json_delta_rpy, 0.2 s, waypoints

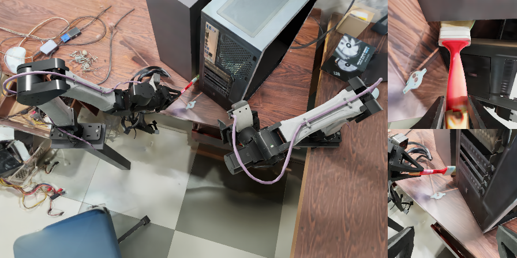R -5 -117 222, 77 39 -51, 46 -89 0, 74. L 134 72 93, 43 -77 -47, 18 -44 88, 19. Camera -287 -6 979, 30 1 -95, 1 -100 -1

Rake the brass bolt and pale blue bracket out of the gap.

{"right": {"position": {"x": 0.2, "y": 0.0, "z": 0.1}, "grip": 0.84}, "left": {"position": {"x": -2.0, "y": 1.4, "z": 0.5}, "rotation": {"roll": 0.9, "pitch": 0.8, "yaw": 0.4}, "grip": 0.00}}
